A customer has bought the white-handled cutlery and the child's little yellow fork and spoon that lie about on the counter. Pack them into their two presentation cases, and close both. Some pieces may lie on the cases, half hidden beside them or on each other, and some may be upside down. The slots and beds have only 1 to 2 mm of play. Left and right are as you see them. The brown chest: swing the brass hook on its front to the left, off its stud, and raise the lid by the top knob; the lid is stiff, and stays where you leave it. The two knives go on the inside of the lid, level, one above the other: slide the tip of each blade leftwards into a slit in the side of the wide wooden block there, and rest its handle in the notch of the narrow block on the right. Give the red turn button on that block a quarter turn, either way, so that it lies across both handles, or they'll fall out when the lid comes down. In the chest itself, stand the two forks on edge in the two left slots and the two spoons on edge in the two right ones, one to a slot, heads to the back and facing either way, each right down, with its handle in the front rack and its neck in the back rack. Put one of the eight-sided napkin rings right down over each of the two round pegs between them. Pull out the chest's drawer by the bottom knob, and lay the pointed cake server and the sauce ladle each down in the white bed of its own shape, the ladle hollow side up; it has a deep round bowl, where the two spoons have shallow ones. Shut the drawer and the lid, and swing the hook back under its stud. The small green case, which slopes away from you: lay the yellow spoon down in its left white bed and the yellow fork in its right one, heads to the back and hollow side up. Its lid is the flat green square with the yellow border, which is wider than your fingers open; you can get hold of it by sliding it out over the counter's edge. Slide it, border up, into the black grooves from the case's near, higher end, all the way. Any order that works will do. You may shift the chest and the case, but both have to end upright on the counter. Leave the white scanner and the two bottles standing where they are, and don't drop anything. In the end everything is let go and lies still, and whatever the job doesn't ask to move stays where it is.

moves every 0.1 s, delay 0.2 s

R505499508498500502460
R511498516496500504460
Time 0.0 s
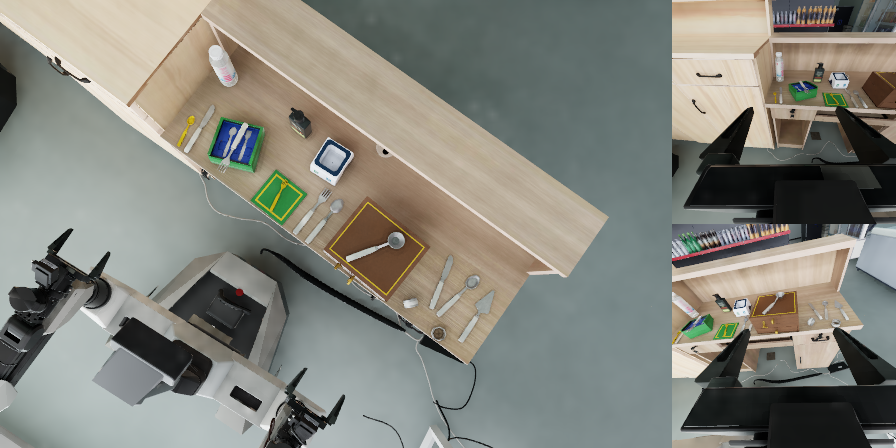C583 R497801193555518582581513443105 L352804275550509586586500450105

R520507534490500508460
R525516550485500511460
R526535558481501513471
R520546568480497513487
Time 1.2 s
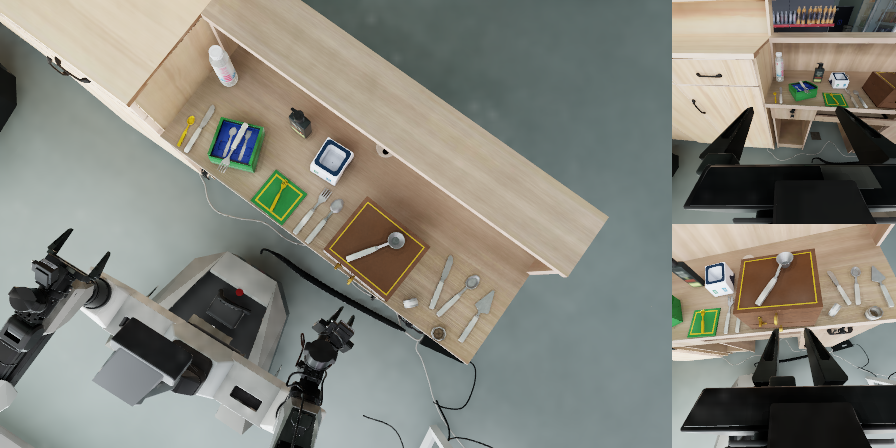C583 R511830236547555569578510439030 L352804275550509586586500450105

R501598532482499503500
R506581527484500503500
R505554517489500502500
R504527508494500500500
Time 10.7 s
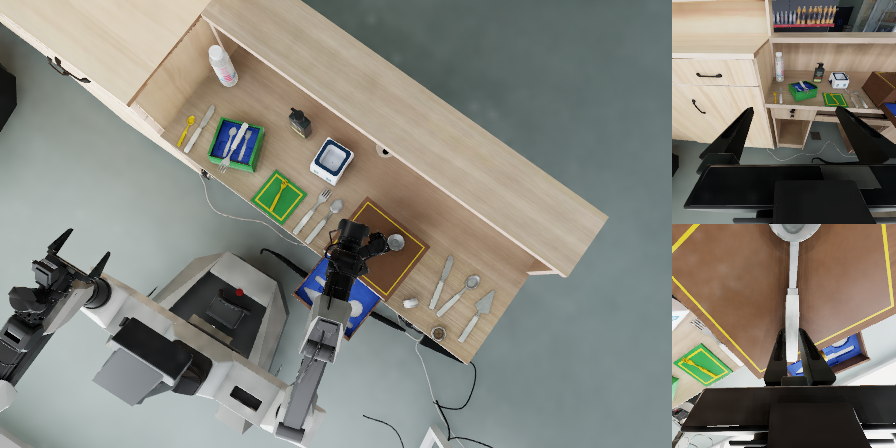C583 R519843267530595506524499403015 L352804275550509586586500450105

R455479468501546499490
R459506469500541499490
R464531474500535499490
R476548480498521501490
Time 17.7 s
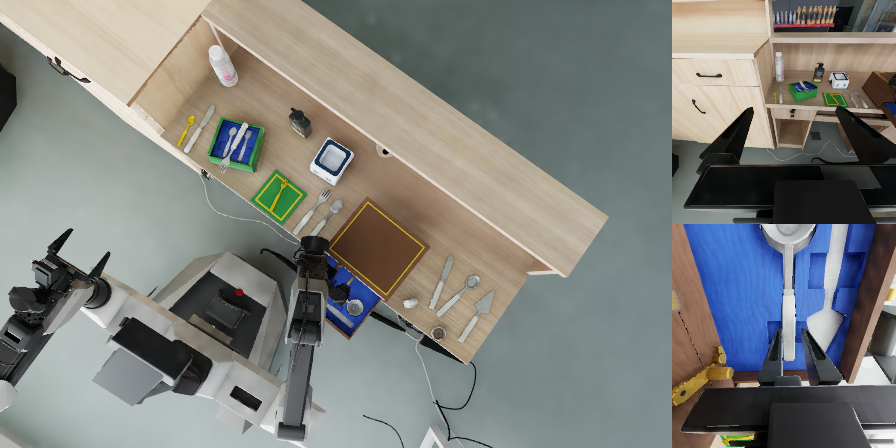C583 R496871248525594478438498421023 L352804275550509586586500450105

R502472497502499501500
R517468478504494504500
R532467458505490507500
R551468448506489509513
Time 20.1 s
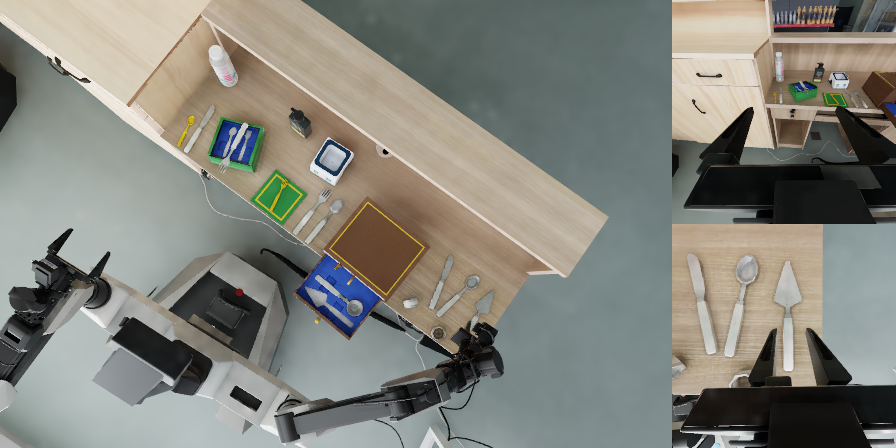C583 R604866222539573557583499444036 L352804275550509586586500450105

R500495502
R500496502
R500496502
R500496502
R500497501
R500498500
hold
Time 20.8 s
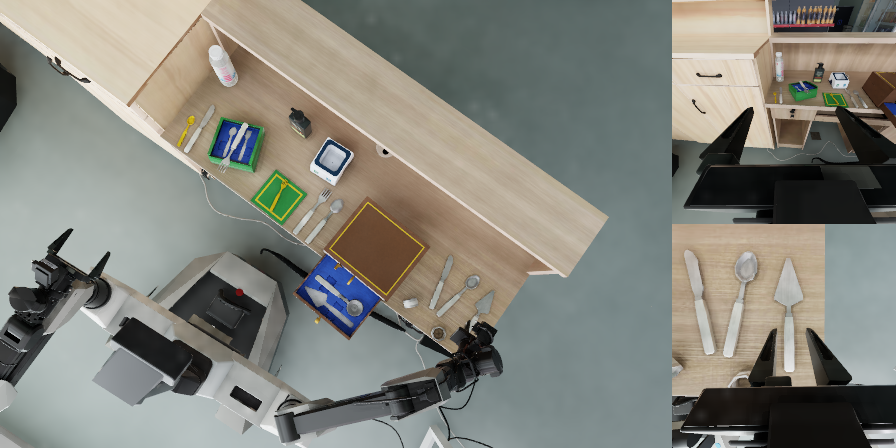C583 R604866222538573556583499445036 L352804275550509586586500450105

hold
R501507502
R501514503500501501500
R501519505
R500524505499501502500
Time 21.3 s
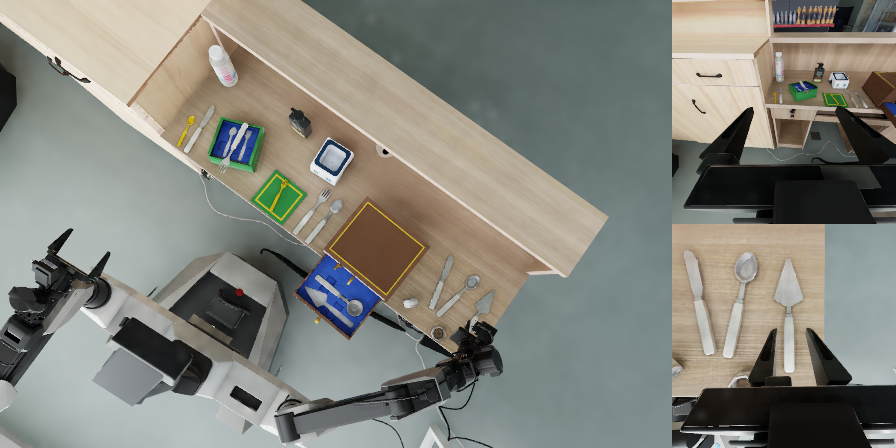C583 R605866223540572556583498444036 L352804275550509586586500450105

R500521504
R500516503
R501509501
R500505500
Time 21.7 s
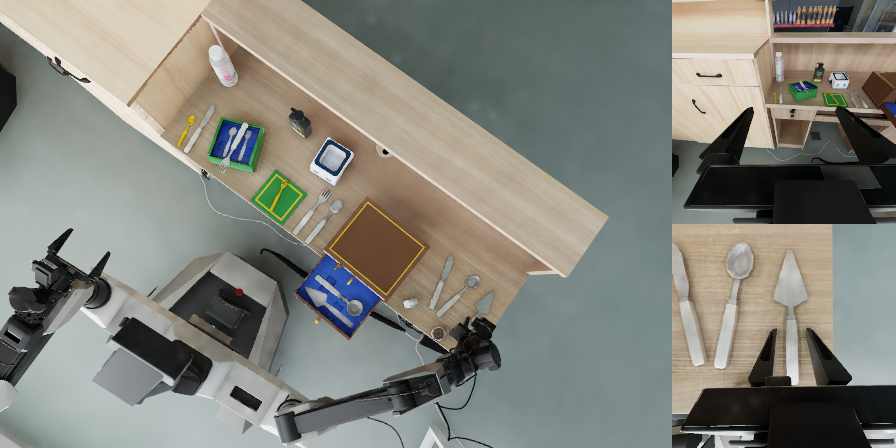C583 R605873225539574555583499444036 L352804275550509586586500450105

R500503500500501500464
R500502500500501500464
R499502500500500500479
R499502500500500501486
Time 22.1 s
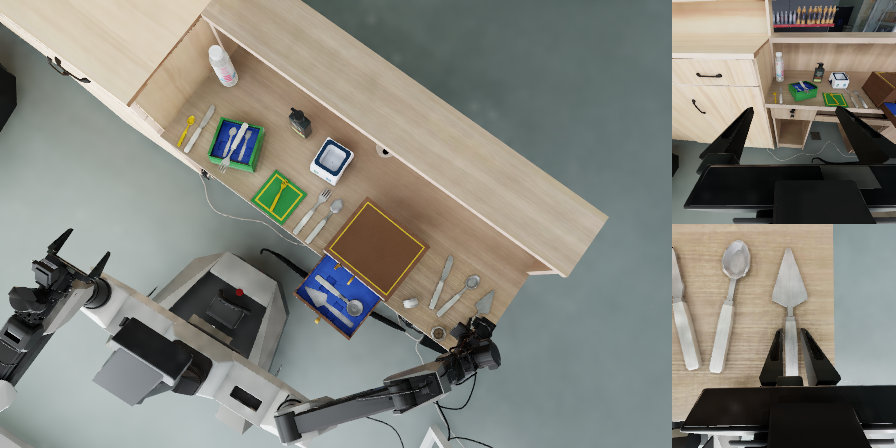C583 R606873225540573555582498443015 L352804275550509586586500450105

R498502500500500501486
R499502499500500501486
R499491498
R499479497500499500490
R481473486499491500490
R464468477499483499490
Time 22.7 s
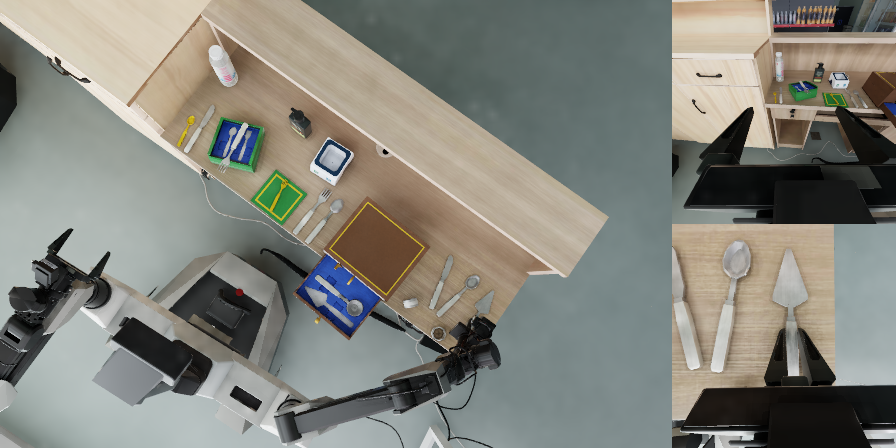C583 R604873224537575555582500443015 L352804275550509586586500450105

R453467466498480499490
R449467463497478498490
R444469464497477499490
R443471466498477500490
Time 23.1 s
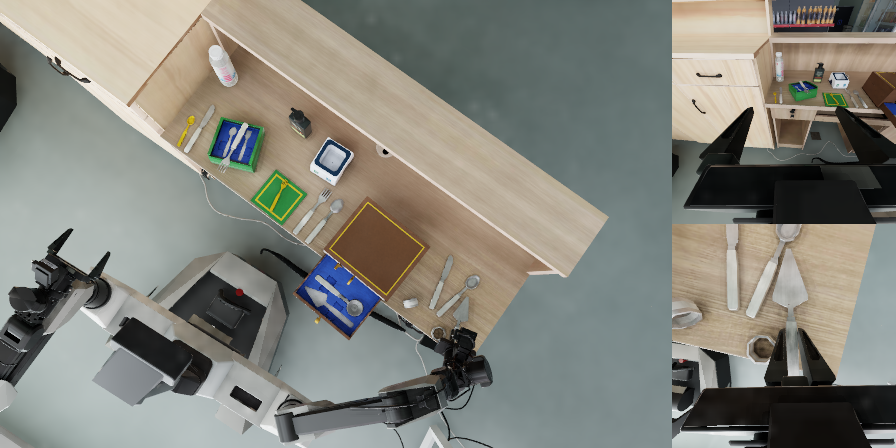C583 R584866214518577561596499473015 L352804275550509586586500450105

R440474475499476500490
R438477483499475500490
R434483498500474501490
R431487511501473501490
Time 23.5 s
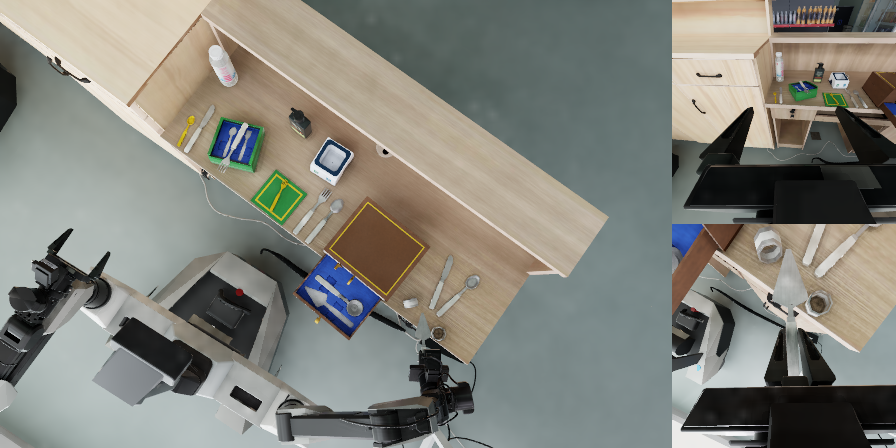C583 R559858203494579561599499511015 L352804275550509586586500450105

R432492525502473501490
R435496534503474501490
R439499540504475500490
R439502543504476500490
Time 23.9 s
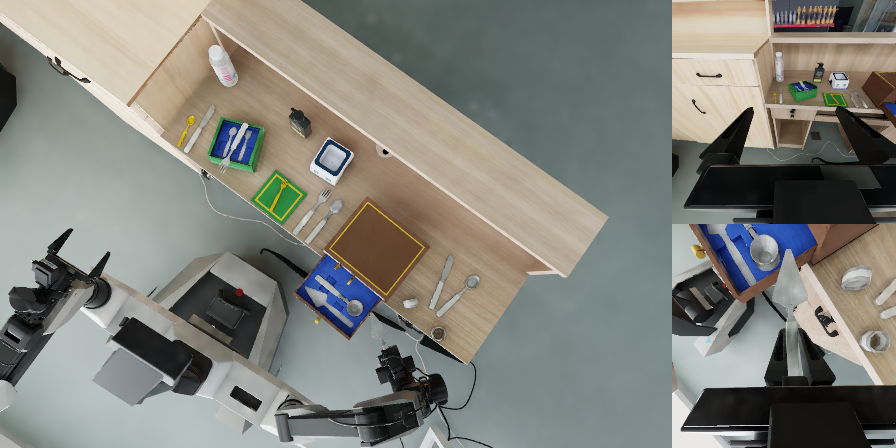C583 R532856209471578556589501545015 L352804275550509586586500450105

R441502543505477501490
R442501541505477502490
R455506531503482502490
R465511523502486501490
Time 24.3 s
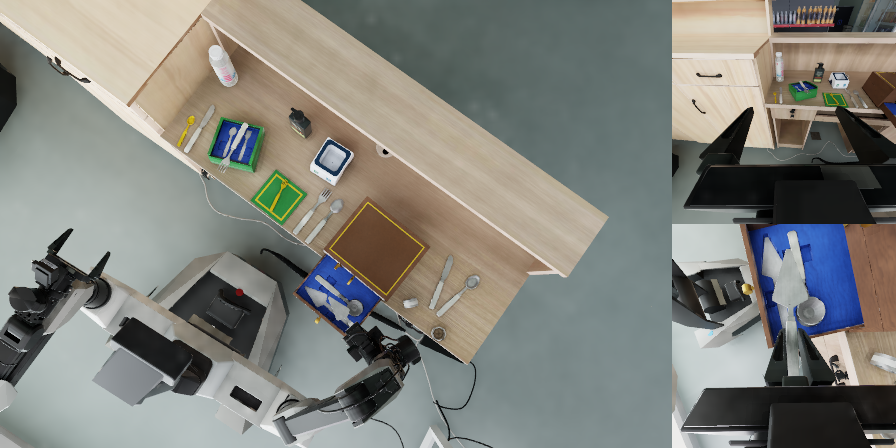C583 R509858224454574548572499570015 L352804275550509586586500450105

R482513512501493501490
R492514503500497501490
R499508500
R499503500
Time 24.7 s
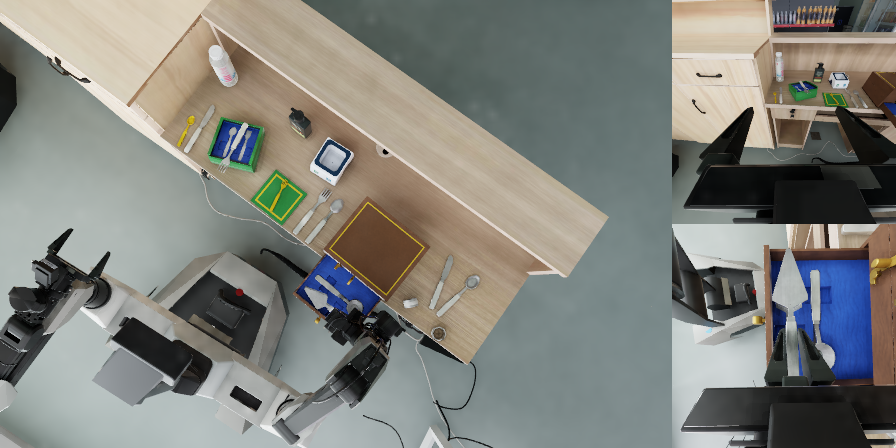C583 R501862230448573544562498578015 L352804275550509586586500450105

hold
hold
hold
hold
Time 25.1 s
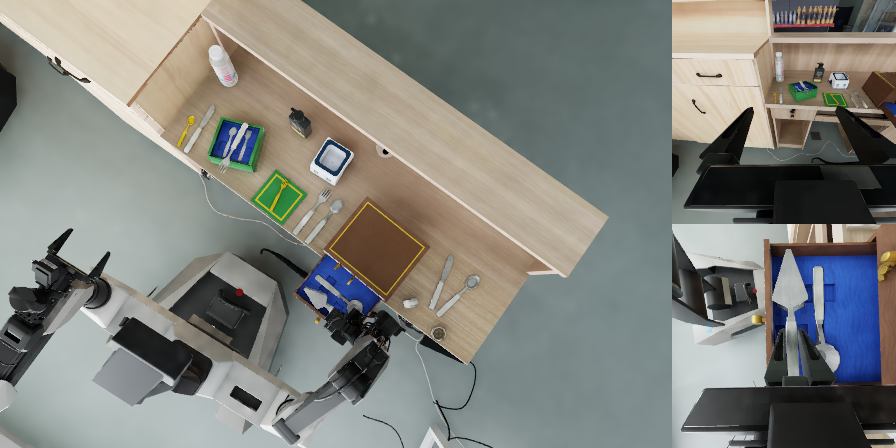C583 R501863230447573544562498578015 L352804275550509586586500450105

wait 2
R502503501503501502490
R502506501505501504490
R502512499503501503490
R501515498
R499513498
R499510499
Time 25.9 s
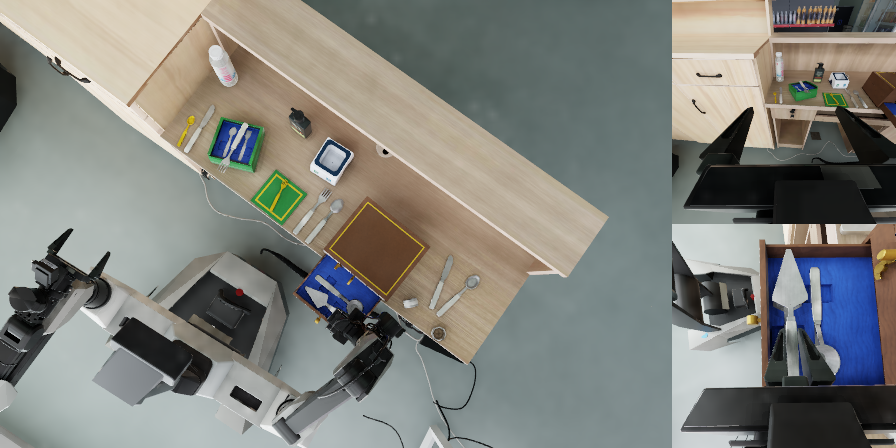C583 R501866231446569548563496577015 L352804275550509586586500450105

R499506499
R500503500
R500502499
hold
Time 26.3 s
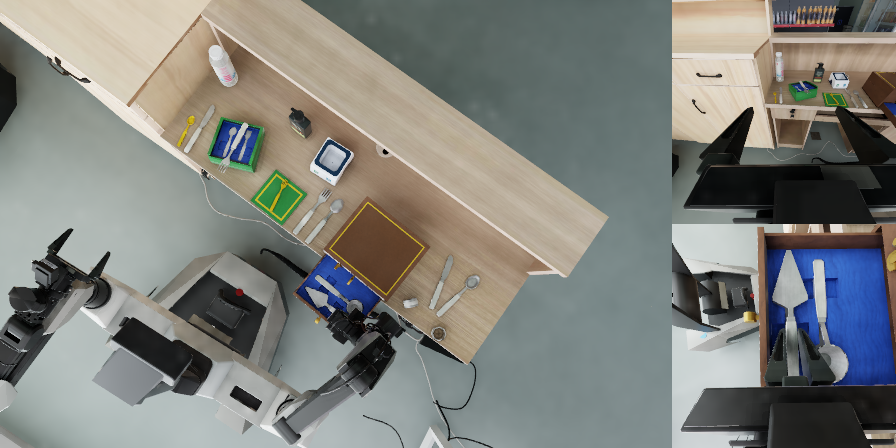C583 R501868231445569548563497577015 L352804275550509586586500450105

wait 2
R498502501499499501490
R496502502498498502490
R496501502
R497501501
hold
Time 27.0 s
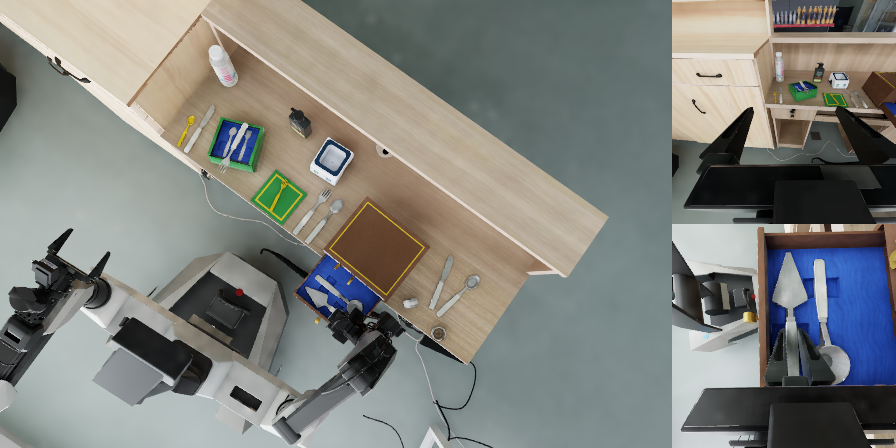C583 R500869231443568546563499578015 L352804275550509586586500450105

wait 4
R500499501
R501501501
R502502501
R502503501
R501503500
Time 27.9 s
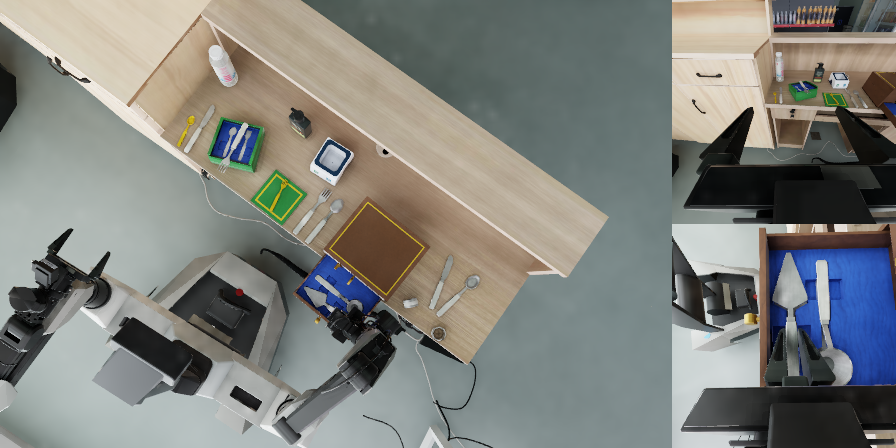C583 R500869231443568546562499578015 L352804275550509586586500450105

R501505500
R501506500
R501505500
R501504500
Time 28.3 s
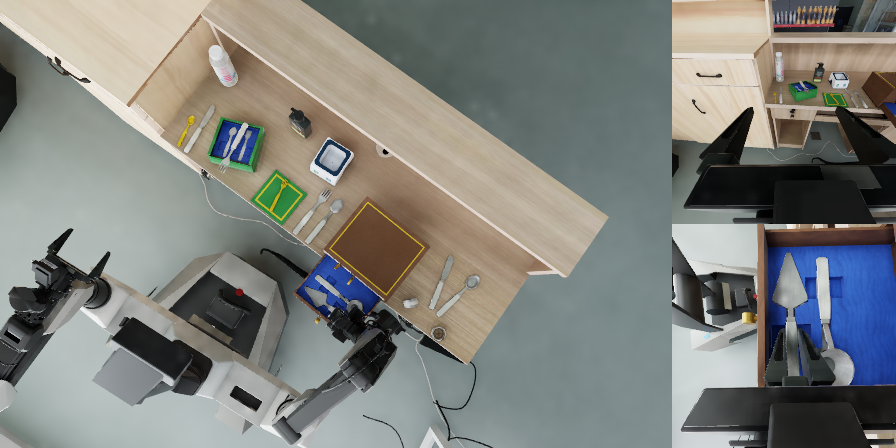C583 R500870231443568546562499578015 L352804275550509586586500450105

R501503500
R501503500
R501503500
R501503500
R501503500
R500503499
R500503499
R501503499
R501503500
R500503499
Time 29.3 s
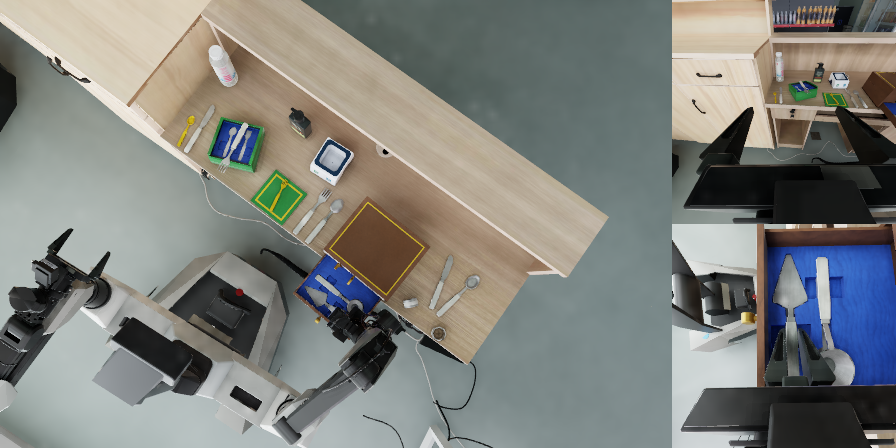C583 R501870232443568546562499578015 L352804275550509586586500450105

R500503499
R500503499
R500503499
R501498499
R501492499
R501490499500500499490
R501489499
R500494500
R500499500
hold
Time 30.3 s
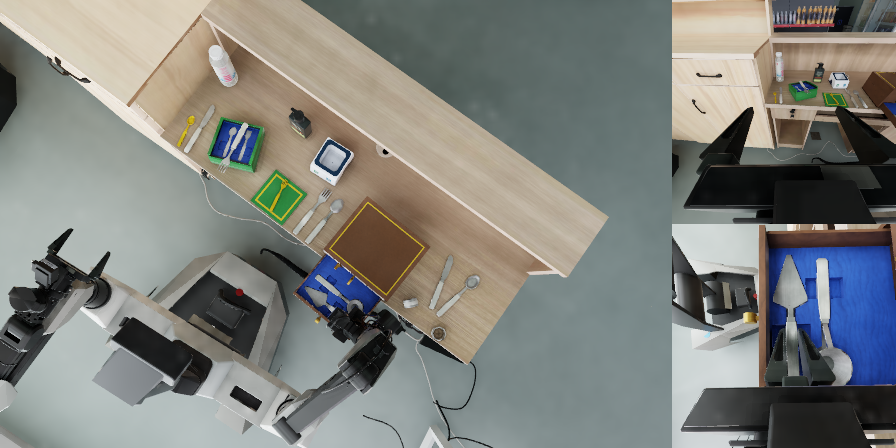C583 R501869231443569545562500578015 L352804275550509586586500450105

hold
R500498500
R500498501
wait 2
R500499500503501501490
R500500500505502503490
R501502498503502502490
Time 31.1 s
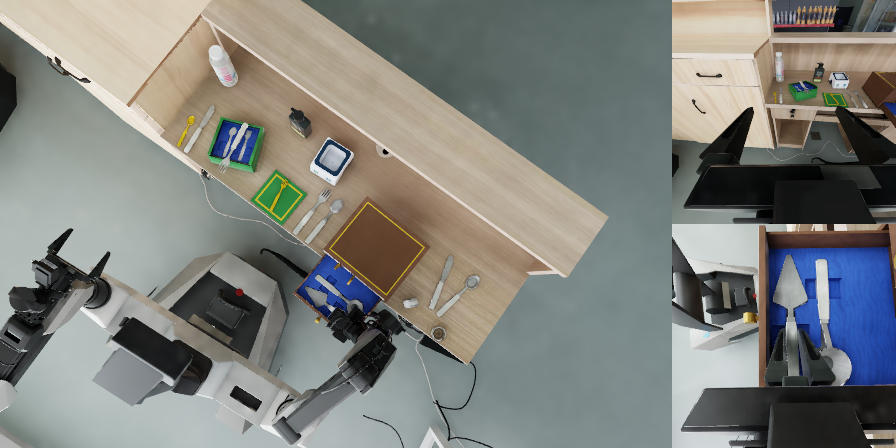C583 R501868232443568547562498578015 L352804275550509586586500450105

R501503498
R500504499
R500506500
R500505500
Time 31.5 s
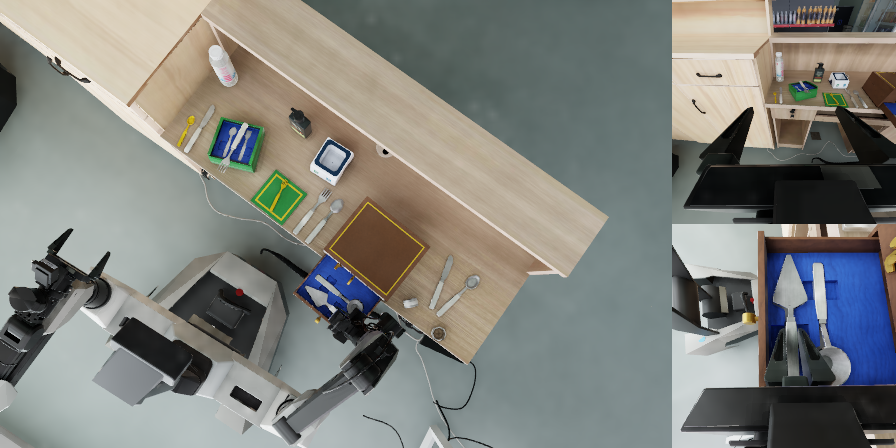C583 R501869232443566550563496577015 L352804275550509586586500450105

R500503500
hold
hold
hold
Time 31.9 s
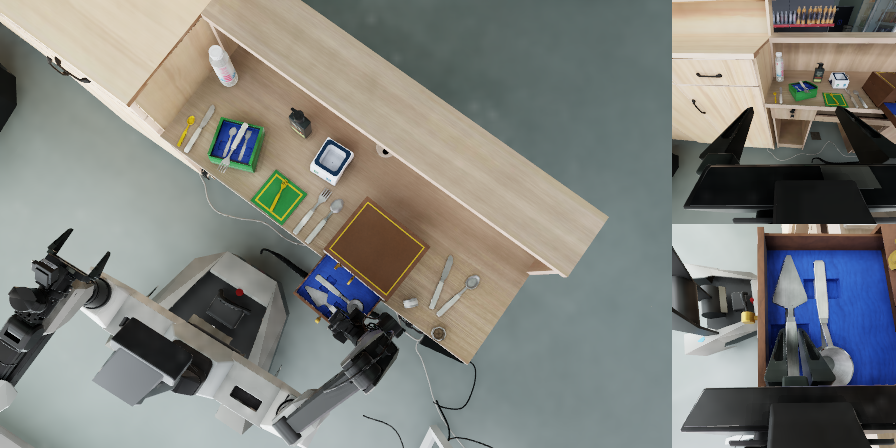C583 R501869232443565550563496577015 L352804275550509586586500450105

hold
R500501500500500500514
R500501499500500500509
R500501499500500500505
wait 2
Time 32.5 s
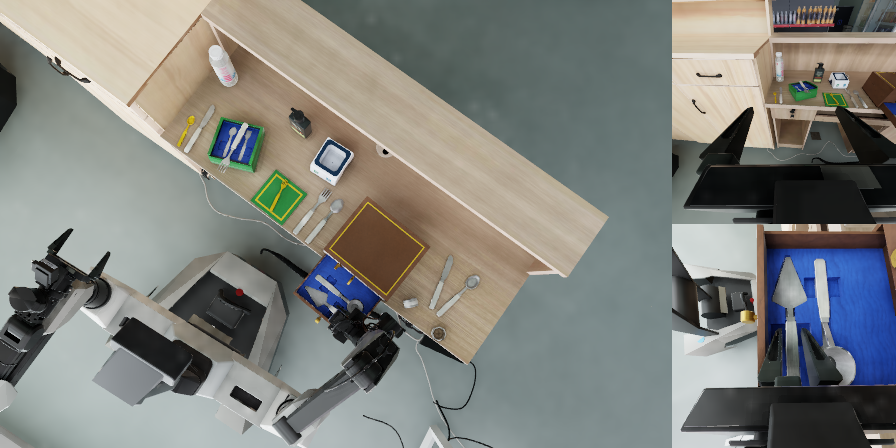C583 R501870231443565550563496577023 L352804275550509586586500450105

hold
R502493500
R504488499
R505488499
R506490500
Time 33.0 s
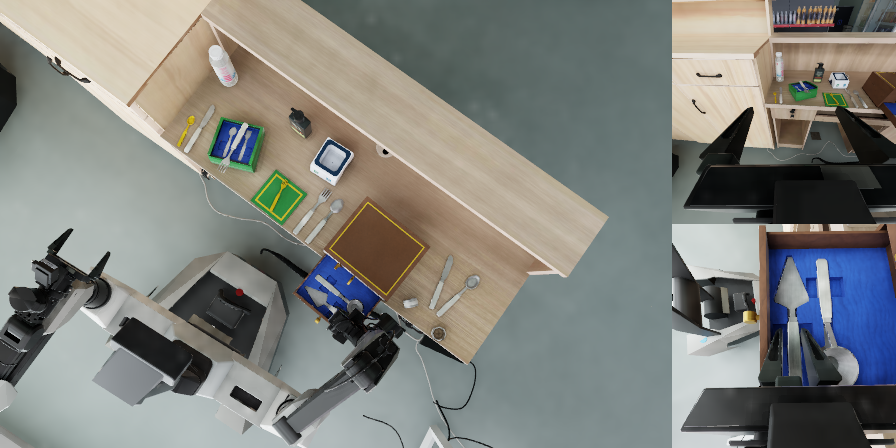C583 R500869230442565549563498577023 L352804275550509586586500450105

R504485498498502499500
R503479496496505498500
R495476497485516493500
R486477498473526489500
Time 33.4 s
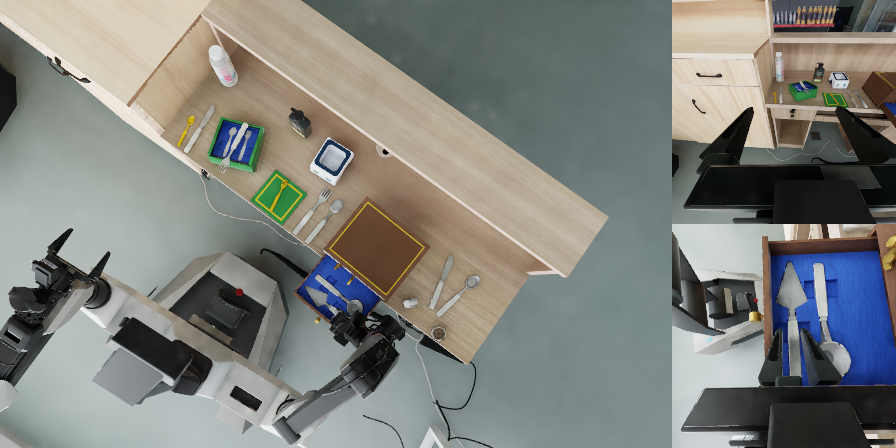C583 R501865230443566548565500576023 L352804275550509586586500450105

R476475501474528488478
R474475503477530487478
R473483502487536489491
R471489504497540490500
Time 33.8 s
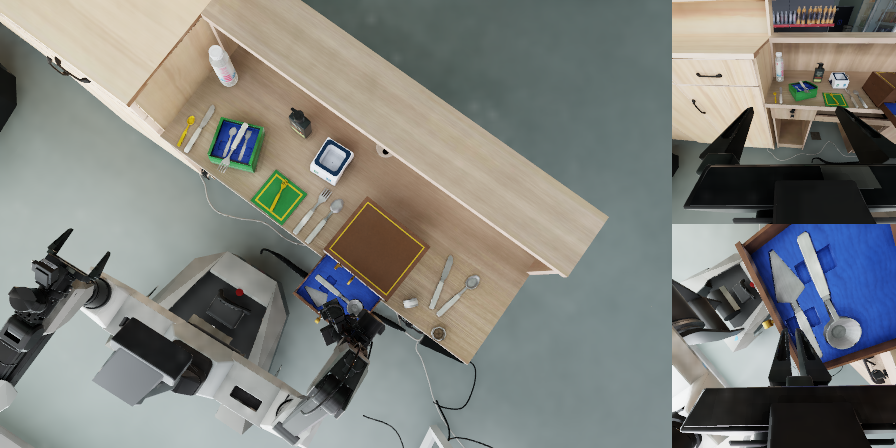C583 R497859227477592531595514529000 L352804275550509586586500450105

R471499498505541491500
R472505498510539491500
R474508495509531493500
R477510496507523493500
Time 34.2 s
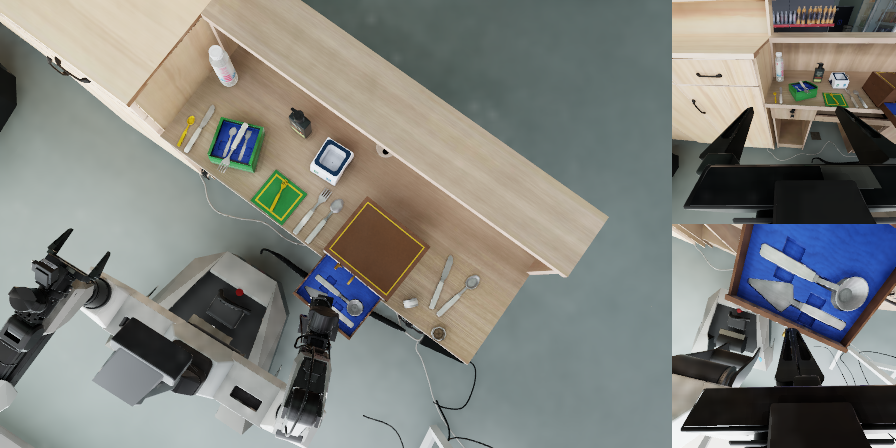C583 R491857228515591539592501462000 L352804275550509586586500450105

R483509497504514496500
R486508497501507498500
R493505498501504499500
R495503499
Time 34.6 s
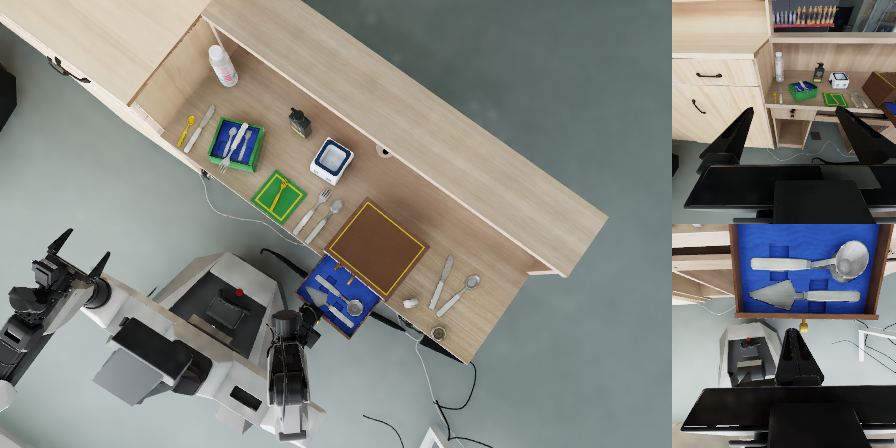C583 R485859227532586540578500437000 L352804275550509586586500450105

R498502499
R499501499
hold
hold
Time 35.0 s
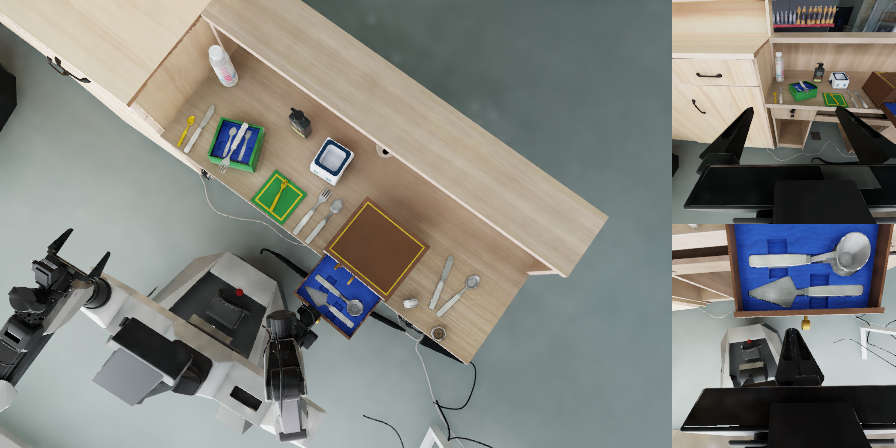C583 R484860227532586541578500438000 L352804275550509586586500450105

R501507499
R502513500
R502520498
R503524497
R503521495496500499500
R502516494496500499500
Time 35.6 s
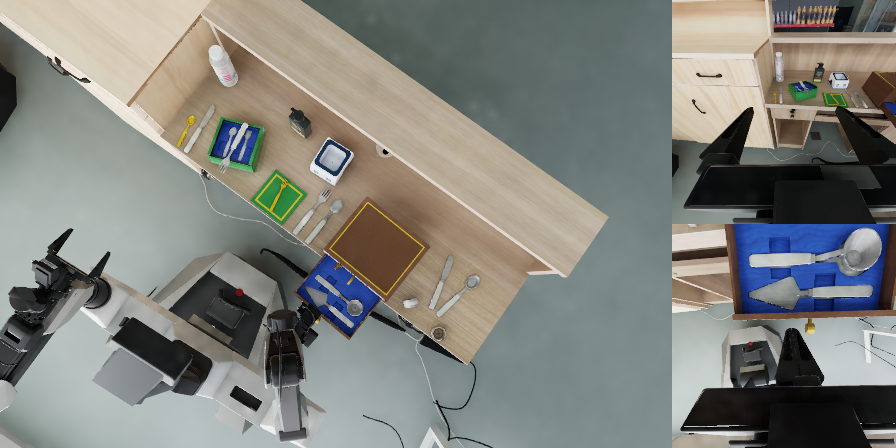C583 R484865228532584543578502438000 L352804275550509586586500450105

R501508497
R501504498
R506501505
R511500514501500499500
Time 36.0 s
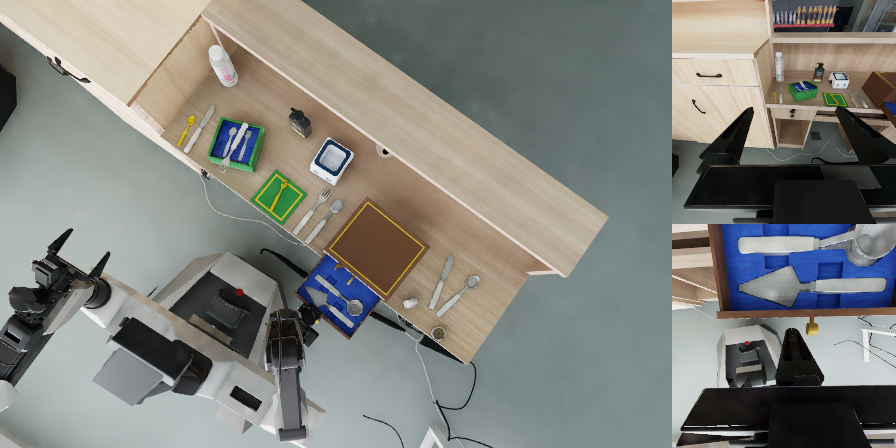C583 R485869227532585541578500438000 L352804275550509586586500450105

R520499525504501498500
R525498530505501497500
R528498533506502497500
R528498533506502497500
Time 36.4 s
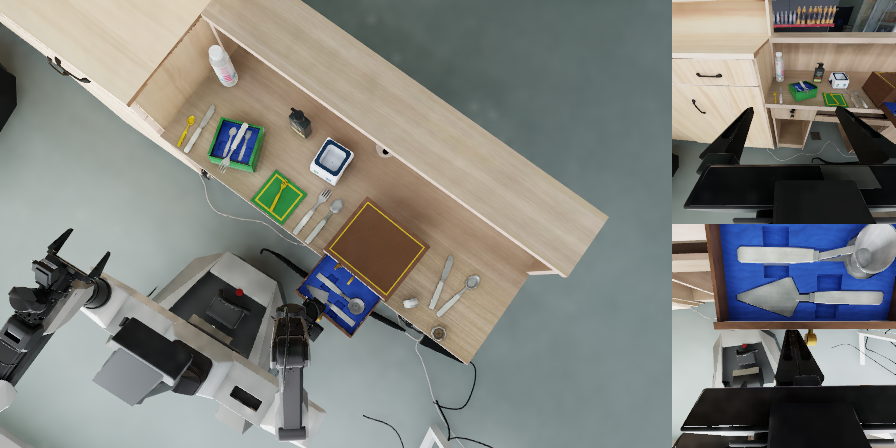C583 R489869232533585541580498440000 L352804275550509586586500450105

R528498533507502496500
R529498534507502495500
R528498534507502495500
R528498533508501495500
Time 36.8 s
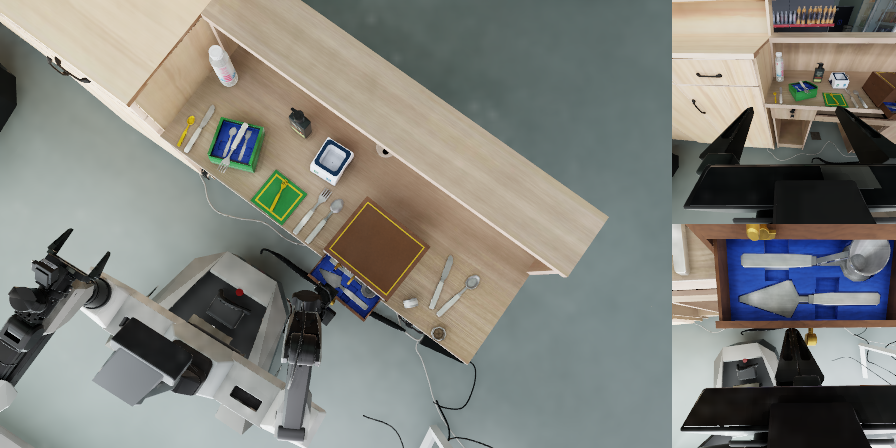C583 R500869246538579547579498439000 L352804275550509586586500450105

R523498526507501496500
R519499520506501497500
R514499515504501498500
R512499511503501499500
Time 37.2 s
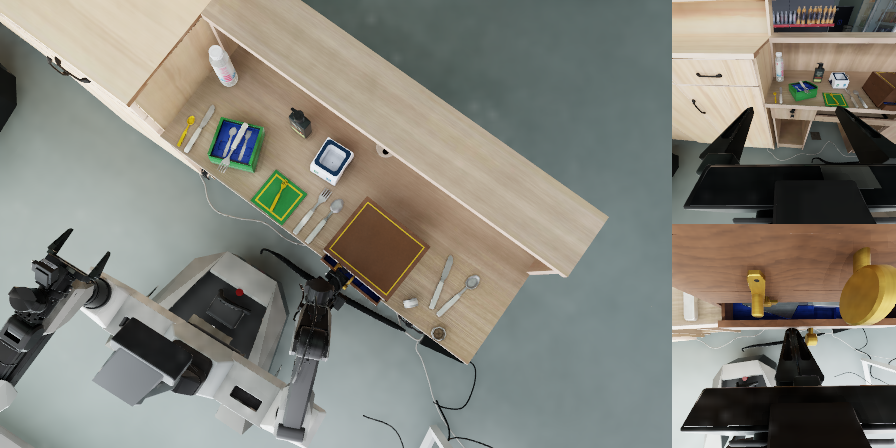C583 R507869256543573553579499439000 L352804275550509586586500450105

R510499509
R509500509
R507499506
R504499503
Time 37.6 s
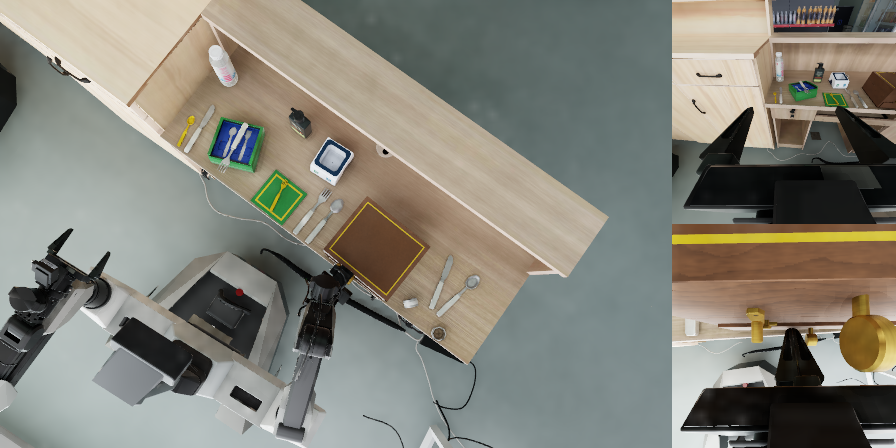C583 R510869259543572555579500439000 L352804275550509586586500450105

R499493499
R493488494
R486478493508500506517
R480468496515499513517
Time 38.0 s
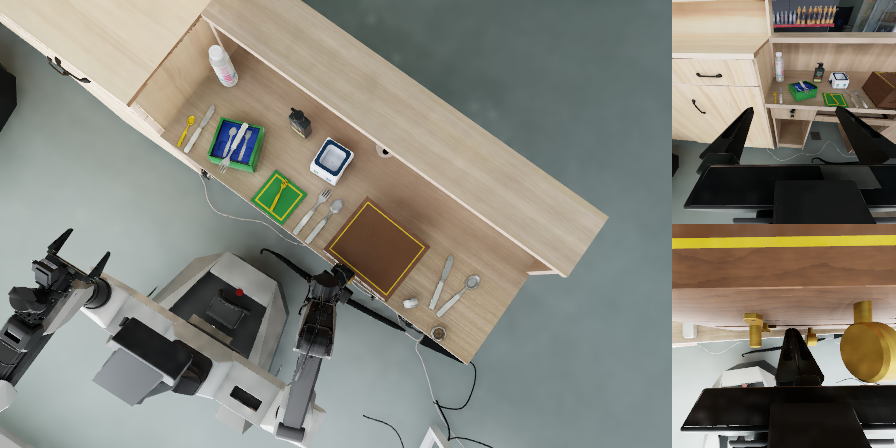C583 R510869258544572554578499438000 L352804275550509586586500450105

R485464499517500515512
R489465501516500516500
R494473502512501511500
R499480501508501506500
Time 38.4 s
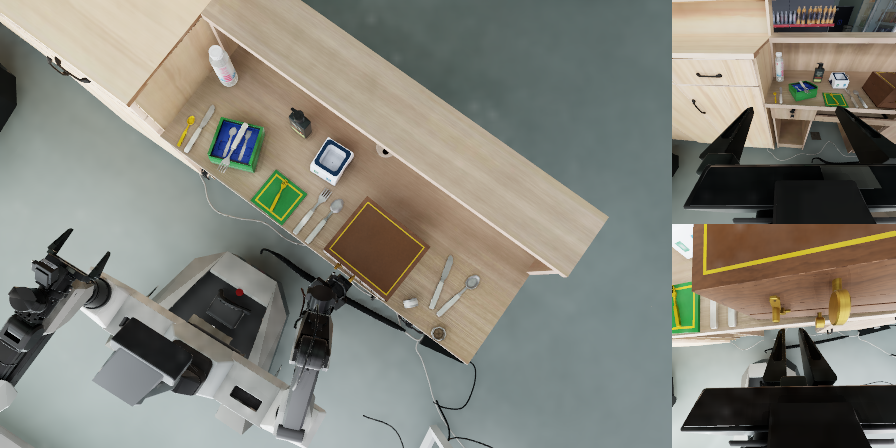C583 R502858257527568568576529441017 L352804275550509586586500450105

R499490501504500503500
R502495500
R501497500
R501498500
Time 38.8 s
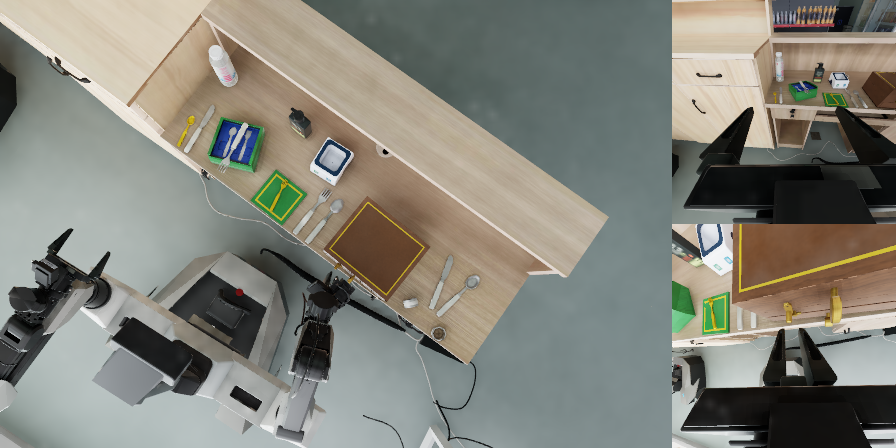C583 R501854257524565572573536442017 L352804275550509586586500450105

R501498500
R501498501
R501498500
hold
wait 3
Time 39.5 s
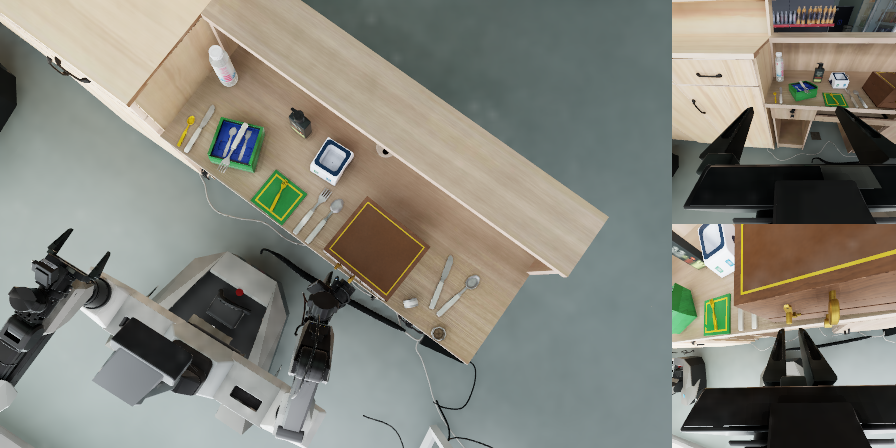C583 R502853257525565572573537442017 L352804275550509586586500450105

R500506505
R499511511
R501514513
R502517512
R501514509
R500511507
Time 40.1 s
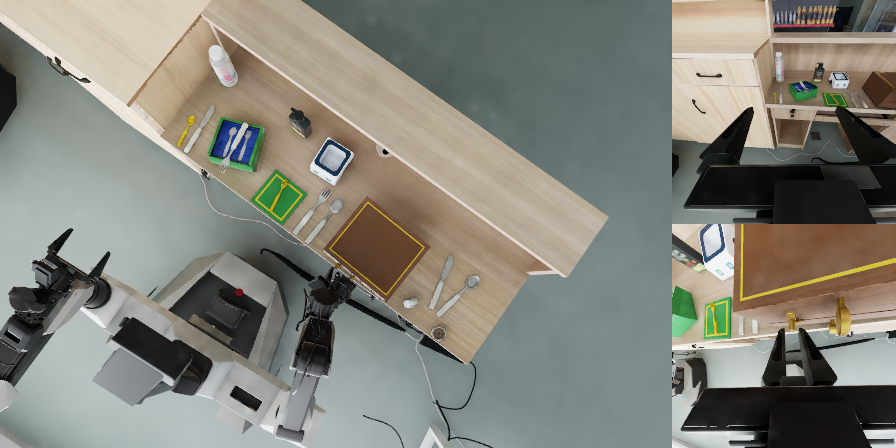C583 R502856261525564573573537443017 L352804275550509586586500450105

R497506506
R495502506
R492497506
R491493507
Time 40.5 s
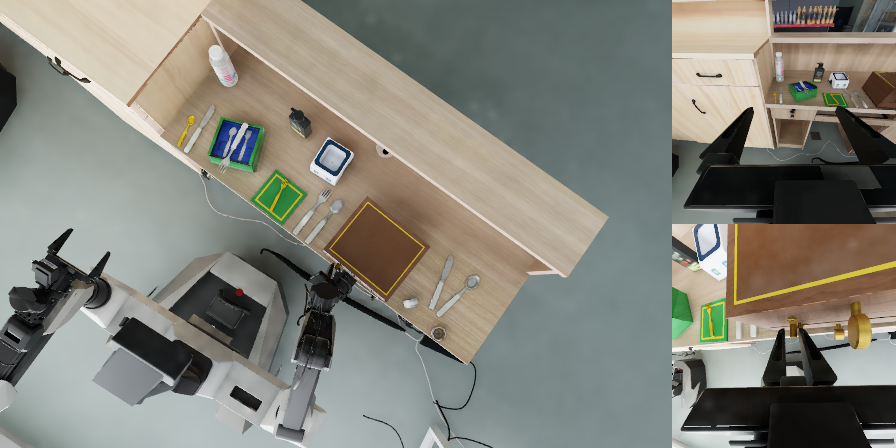C583 R502858263525564572573537442017 L352804275550509586586500450105

R491492507
R493490508
R495491507
R497493506
